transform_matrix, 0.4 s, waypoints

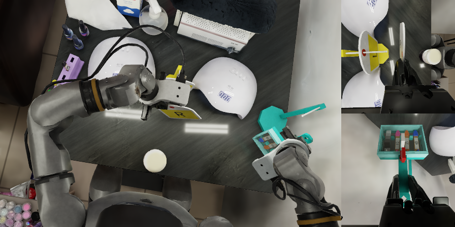R 230 -335 203, 35 -49 -80, 73 68 -9, 18. L 271 -17 131, -11 -47 -87, -99 2 12, 3. Camera 146 30 859, 15 -9 -99, 17 -98 11
right matrix: -0.585 0.732 0.350 0.230 0.552 0.675 -0.490 -0.335 -0.595 -0.093 -0.798 0.203; gripper: 0.018
left matrix: 0.042 -0.993 -0.113 0.271 -0.881 0.017 -0.473 -0.017 0.471 0.119 -0.874 0.131; gripper: 0.003

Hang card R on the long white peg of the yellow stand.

right matrix: -0.555 0.748 0.364 0.231 0.501 0.650 -0.572 -0.341 -0.664 -0.135 -0.735 0.216; gripper: 0.000
left matrix: 0.024 -0.999 -0.042 0.283 -0.919 -0.005 -0.395 -0.019 0.394 0.048 -0.918 0.130; gripper: 0.000
